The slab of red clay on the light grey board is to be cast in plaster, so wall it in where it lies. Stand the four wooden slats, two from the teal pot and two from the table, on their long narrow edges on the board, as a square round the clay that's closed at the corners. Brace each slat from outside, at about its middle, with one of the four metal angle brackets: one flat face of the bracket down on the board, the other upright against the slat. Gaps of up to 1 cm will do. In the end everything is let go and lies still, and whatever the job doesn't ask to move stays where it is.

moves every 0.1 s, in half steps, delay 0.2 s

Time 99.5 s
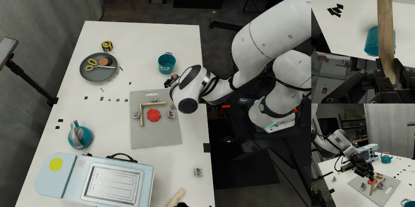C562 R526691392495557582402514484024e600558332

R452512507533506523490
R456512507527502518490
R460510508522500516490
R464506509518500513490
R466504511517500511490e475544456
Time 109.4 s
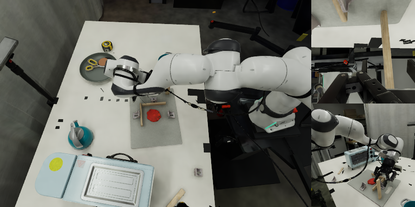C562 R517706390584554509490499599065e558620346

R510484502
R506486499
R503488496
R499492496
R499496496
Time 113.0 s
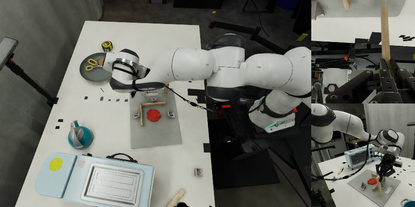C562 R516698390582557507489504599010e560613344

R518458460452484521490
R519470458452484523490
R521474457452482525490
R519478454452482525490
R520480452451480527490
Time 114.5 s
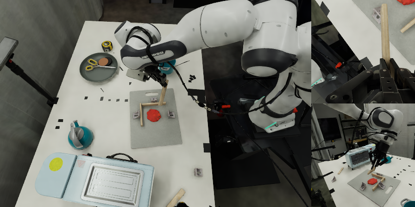C562 R513687376551584481436552557010e575578343

R520518461462476535490
R520520461464476537490
R518524460464474537490
R520526461466474539490
R520530463468474539490
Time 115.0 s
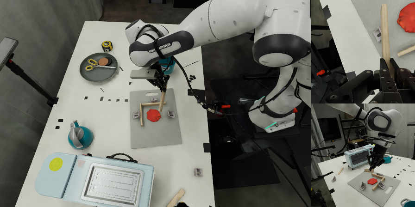C562 R511691370537588469418546533010e580573345

R520532463470474540490
R520536465471474540490
R520538465471474540490
R519542467473474540490
R519546469475476541490
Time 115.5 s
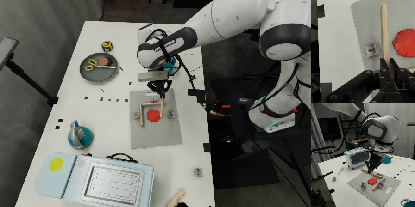C562 R510699364521588458404528509010e582570348

R518548473480480537490
R520550479485482532490
R520550487491488521490
R519552493494494513490
R516556499497498506490
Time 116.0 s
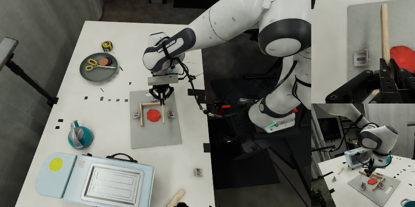C562 R510707359508585448400505492010e582570350

R516556500
R516546502
R512540504
R509536505
R507532505
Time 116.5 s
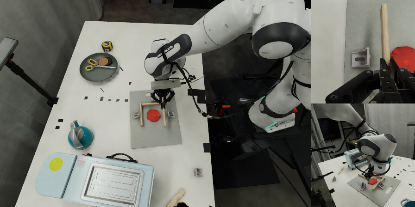C562 R511714358506584446401501490010e579573351

R507532507
R507532507
R507532507
R507534507
R507528507
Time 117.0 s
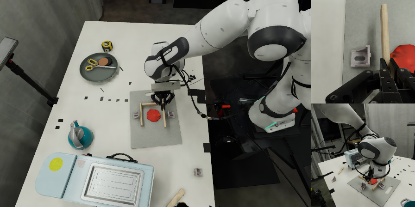C562 R511718357506584446401501490010e577575351

R507522507e495508509
R507516505
R509512505
R511510508
R511510508
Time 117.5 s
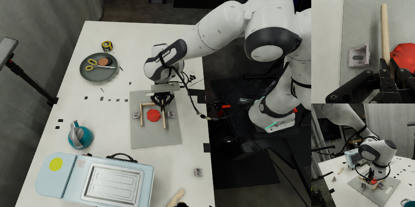C562 R511721357506584446400500490010e576577352

R511510506
R512508504
R510506502
R506502501
R504500501
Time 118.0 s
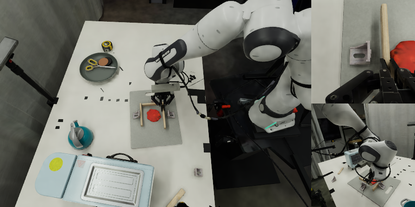C562 R512722358506584446400500490010e576577353

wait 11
R500496498
R500496498
R500496498
R502500500
R505504505
R507510509500498502490
R508514511
R507512509
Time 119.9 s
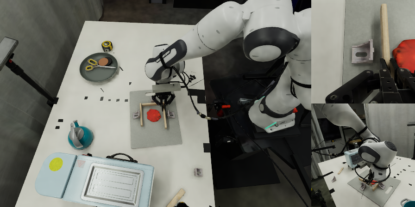C562 R513723359506584446400501490010e576578353

R504514511498500502490
R504516513
R502516512
R502518512
R502520512498500502490
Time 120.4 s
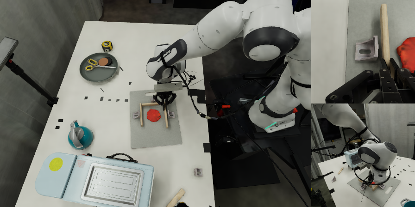C562 R514724360505584446401499489010e576578353

R502522510
R502524510
R499522508
R497518506
R495516505
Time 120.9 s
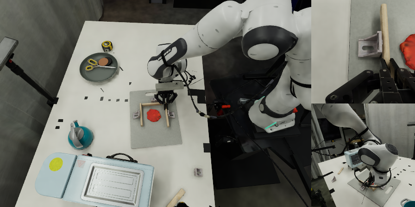C562 R516725362505584445401498489010e576578354

R493516505
R493516505
R493514503
R491510503
R492506501
R492504501
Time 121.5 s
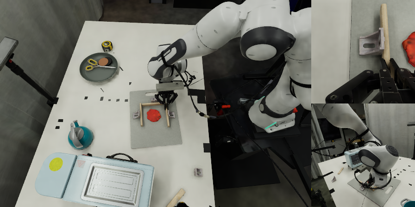C562 R516726362505584445401499489010e575579355

R496500499
hold
hold
hold
hold
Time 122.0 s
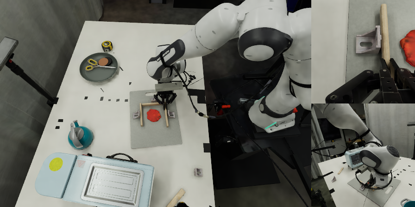C562 R515727362504584445401498489010e574580355

R502498498500500500529
R502498498500500500529
R502498498500500500527
R502498498500500500518
R504488499500500500509
R506478499
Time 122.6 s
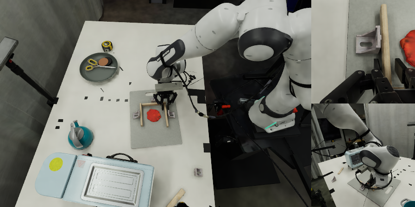C562 R515727362504584445401498489034e574580355

R509456497
R510432498
R515416484
R523406469499502496500
R532424440499504494535
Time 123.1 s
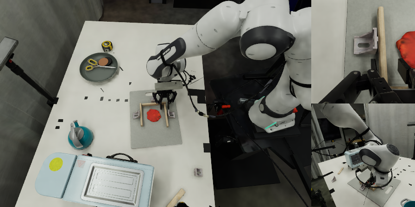C562 R513724362503584445401496489039e576578355

R537444417497506493535
R540466409497506493532
R535482404499510494523
R531492404499512496514
R529494403498512498505
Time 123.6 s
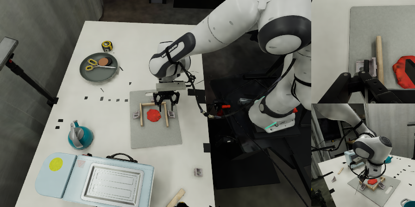C562 R515714351502582443400496491064e582570352

R524492427500510498500
R523492429500510498500
R522490424500512498500
R521490414498514498500
R521490430500512498500
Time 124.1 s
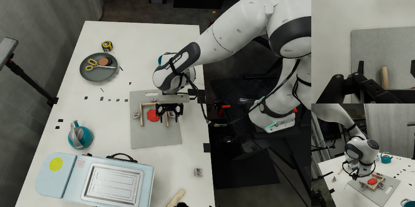C562 R518716335500580440400497495074e584568347

R521490428501510496500
R520492424498512498500
R521492414498512498500
R521492432500510498500
R521492430500508498500
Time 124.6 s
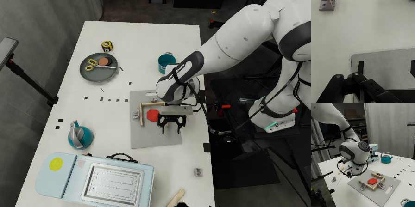C562 R520716322497579439400497500074e585567343

R520492426498510498500
R519492416498512498500
R518492434500508498500
R521494430500508498500
R520494426498510498500
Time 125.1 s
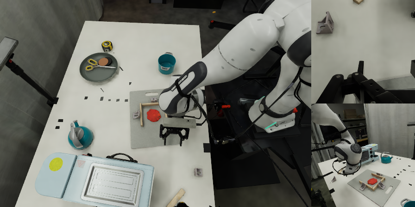C562 R523717305494577436400497506074e586567338

R519496416498510498500
R518498436500508500500
R519502432500506500500
R517504428498506500500
R519506420498508500500
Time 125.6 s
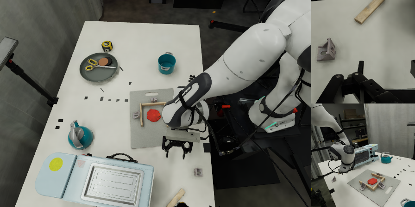C562 R525717290492575434401498511074e587567334

R516510438
R512512433500504500500
R509514427500506500500
R507514414498506502500
R505514432
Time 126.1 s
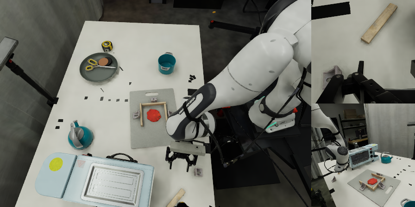C562 R528717278490573433401500515074e587567330

R505518428500504500500
R503520426500506500500
R502522423498506502500
R501532431
R499540443502504500500
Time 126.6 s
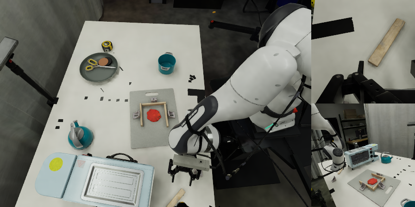C562 R530718263487571431402501519074e586570325

R494540463
R492540474e474536482
R491540482
R490536486
R489532490
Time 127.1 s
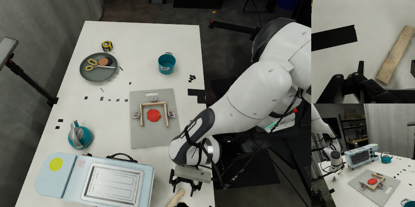C562 R531723253486570430402501521074e583575320

R489524492
R491522495
R491522493
R493524493
R493524493
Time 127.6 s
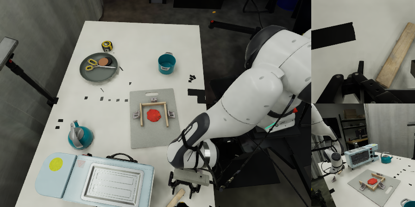C562 R531727251486570430402502521074e581578319

R495520493
R495514495
R496510497
R496508497
R498506498
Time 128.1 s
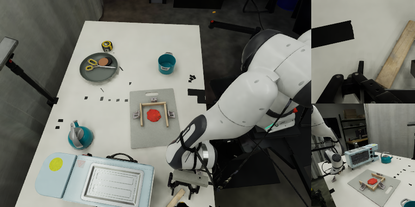C562 R530730250486570430402502521074e579581318

R498506498
R498506498
R500506498
R500504498
hold
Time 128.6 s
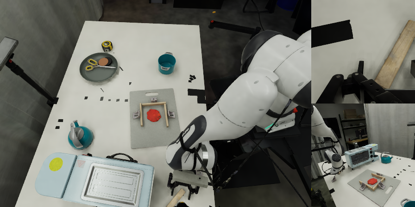C562 R530730250485571431402501522074e579581318

hold
hold
hold
hold
hold
hold
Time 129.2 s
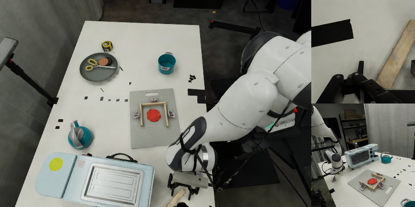C562 R530731250485571431402501521074e579581317

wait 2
R497498506498500500495
R492498511498500500495
R485498520498500500492
R478496523498500500495
R474494524496498499491
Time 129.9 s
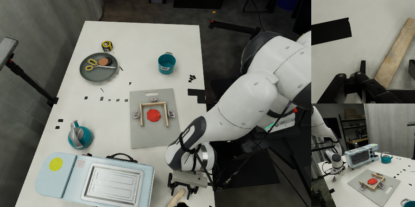C562 R529731251485572432402500522068e579581317

R472492524496496499495
R470492524496498497492
R470494522497498495495
R469494515495498495490
R472494512495498495495
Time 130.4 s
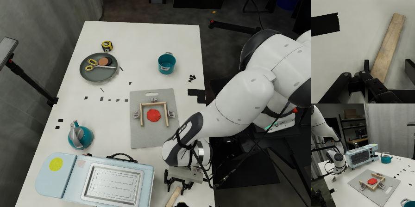C562 R523730256483572433402497522056e578581319

R481498507493500493500
R483498503493500493496
R486500502493498493500
R486498500495498493500
R488498500495498493500
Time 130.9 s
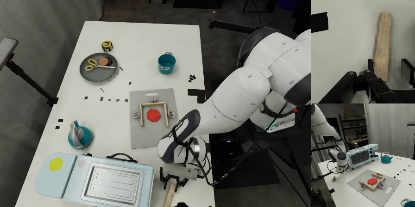C562 R518730258483572433402497522046e577582320

R491498495495498493500
R492500489495498493500
R494500489495500493500
R499502492495500493500
R503502492495498493500
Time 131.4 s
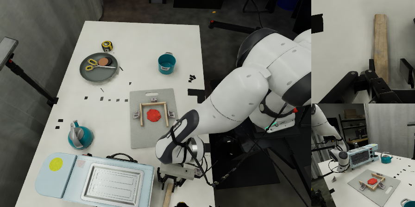C562 R515729258483572433402497522044e577582320

R505502495495498493500
R505500495495498493500
R505500495495498493500
R505500497497498495500
hold
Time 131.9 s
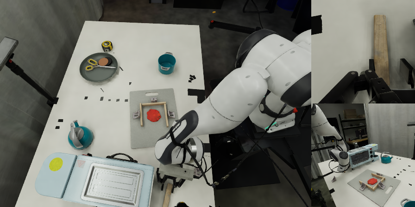C562 R515729257484572432402498521044e577583320

hold
hold
hold
hold
hold
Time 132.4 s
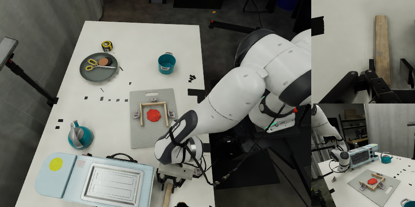C562 R515729257485571431402500521044e576583321

hold
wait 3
R500500500500500500460
R500500500500500500460
R500500500500500500460
R500500500500500500468
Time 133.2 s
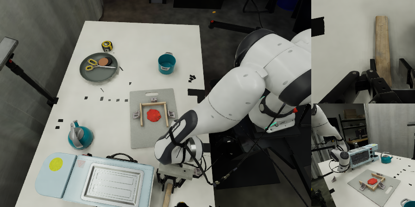C562 R516729257485571431402500521041e576583321

R500500500500500500477
R500500500500500500477
R500476502500500500477
R502452502
R504420515501502496490
R508394528503504492490
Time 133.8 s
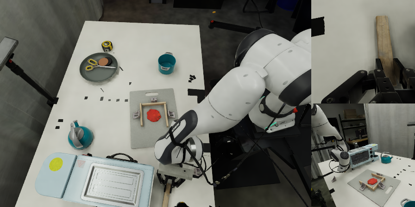C562 R515729257486571431402500521024e577582321

R513384561509510481490
R518386590513514472490
R522402607517516466490
R521418611515516466490
R525432597513516468490
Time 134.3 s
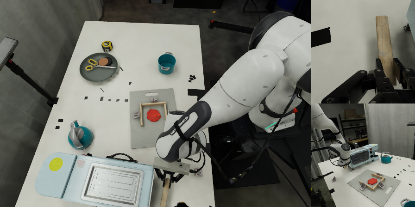C562 R514715263491575434403509524024e583573325

R526442591513516468490
R525446589513516468490
R524448581513514470490
R522446582513516470490
R519446584515516470490
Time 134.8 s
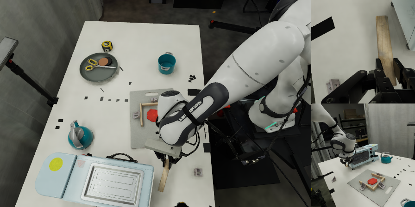C562 R514706282501583444410525535024e590565331

R518450578514516472490
R516450579514516472490
R514452579516518472490
R509454572514516474490
R505456574514516474490
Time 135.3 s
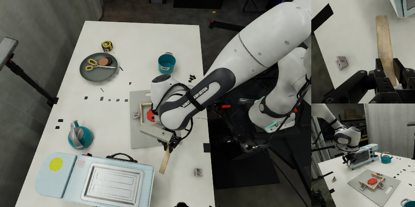C562 R516700297511587452418536545023e594561334

R502458577516516472490
R501462569516516476490
R499464573518516476490
R500466577518516474490
R499470569516514476490
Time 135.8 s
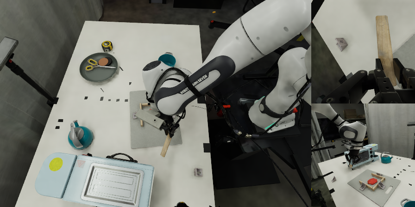C562 R517695315523589462432543559023e595560337

R495474574518516476490
R494480578520516475490
R491486569520514477490
R491488573522514475490
R490490577522516475490
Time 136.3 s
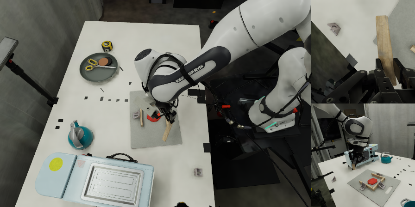C562 R519690329533590470444544570023e594561339

R489492569520514479490
R489494573521514479490
R488496579524514477490
R487496569521512479490
R487498573523514479490
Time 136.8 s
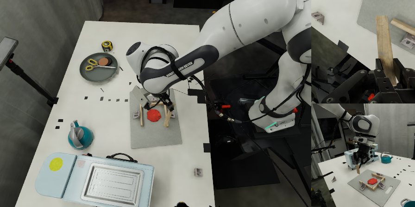C562 R519689344543588479458540582023e589564340

R488502577526514478490
R487502569523512479490
R487504573523512479490
R486508577525512480490e450556508
R485506571523510481490
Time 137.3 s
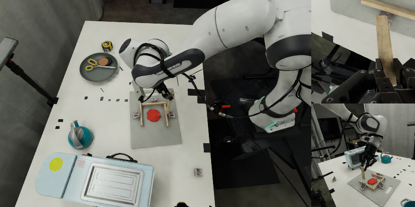C562 R520690362555583490473529592023e581571340

R485510573525512482490
R484512576527512482490
R485512569525510484490
R484514562523508485490
R484516552520506487490
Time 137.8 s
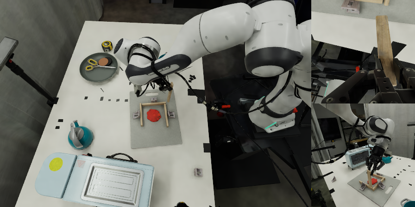C562 R520692378564577499484514598023e574580342

R483514544516506488490e461566490
R483512532512504490490e468560485
R483514520509502493490
R482518501
R481520491500502498490
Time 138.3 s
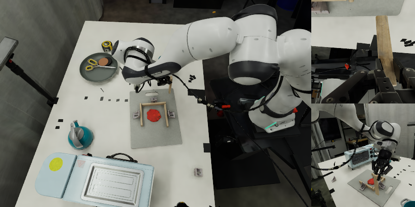C562 R521695389570571506489502599023e568588343

R484518485
R484510483e489528478
R485512481e490526476
R485512481493500503490
R485516479493498503490
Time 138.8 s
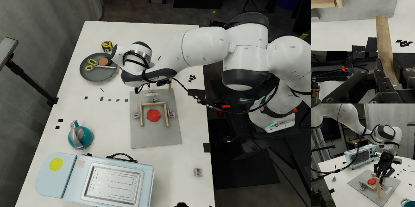C562 R520698392572569509490498599023e565594342

R485512479491496503490
R485508481491496503490
R484504483491496505490
R484500483489498504490
R485500481489498504490
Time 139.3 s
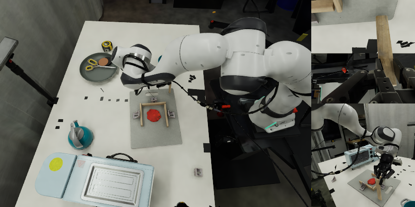C562 R520701392573568509491496600023e564597340

R485500481489498504490
R488500486491496503490
R493500491496496501490
R497500493
hold
